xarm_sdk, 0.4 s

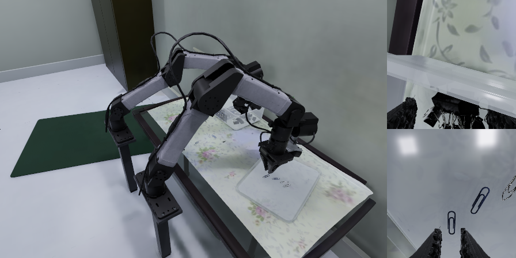R 369 -334 42, -3 1 -100, -12 -99 -1, 17. L 549 -33 52, 32 -24 -92, -93 -23 -27, 57. Camera -153 -679 631, 42 69 -59, 85 -52 0
right.set_servo_cartesian([368.8, -333.6, 41.7, -179.6, 1.9, -6.9])
right.set_gripper_position(157)
left.set_servo_cartesian([548.9, -33.3, 52.1, -163.6, -17.2, -81.0])
left.set_gripper_position(517)

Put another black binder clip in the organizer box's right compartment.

right.set_servo_cartesian([372.1, -334.4, 85.8, -179.7, 0.6, -6.9])
right.set_gripper_position(163)
left.set_servo_cartesian([547.1, -32.7, 90.2, -160.5, -19.0, -82.0])
left.set_gripper_position(528)
